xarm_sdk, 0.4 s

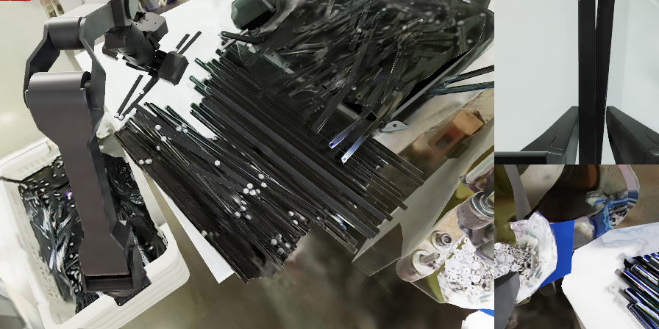R 354 -226 276, 75 1 -66, 1 -100 -1, 86. L 292 590 18, 29 10 -95, 42 -91 3, 14. Camera 98 11 713, 27 34 -90, 79 -61 0
right.set_servo_cartesian([353.6, -225.8, 275.8, -179.3, -49.0, 0.0])
right.set_gripper_position(850)
left.set_servo_cartesian([291.7, 590.4, 18.1, 178.0, -17.4, 25.1])
left.set_gripper_position(140)

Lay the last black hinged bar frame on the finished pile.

right.set_servo_cartesian([353.6, -225.8, 275.8, -179.3, -49.1, 0.0])
left.set_servo_cartesian([283.6, 603.2, 39.5, 178.2, -18.0, 24.2])
left.set_gripper_position(0)
